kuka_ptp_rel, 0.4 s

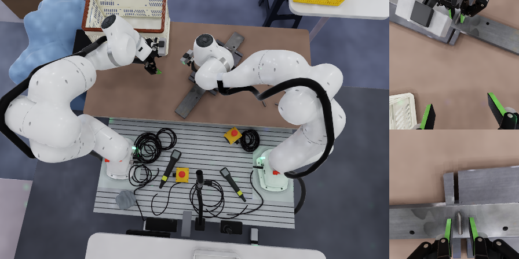R joints 25 14 23 -122 -8 133 -3, 382 4 36, 0 0 -100, 86 -51 0, 29. L joints -30 -21 14 -150 -26 135 90, 402 221 138, 3 -42 -91, -100 -7 1, 88. Camera -184 13 1182, 25 1 -97, 7 -100 1

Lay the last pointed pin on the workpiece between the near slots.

R: PTP_REL {A1 -1.84, A2 -16.30, A3 0.68, A4 -9.14, A5 10.52, A6 0.94, A7 -7.66}
R: GRIP(79.5)
